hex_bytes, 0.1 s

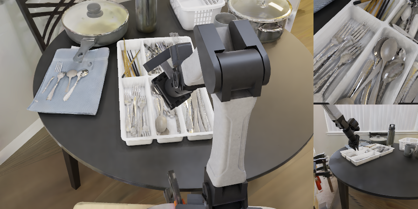R 45 735 727, -33 75 57, 76 -15 63, 22. Camera 819, 0 71 70, 100 0 0

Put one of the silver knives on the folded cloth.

76A8837AC74481C94BB55
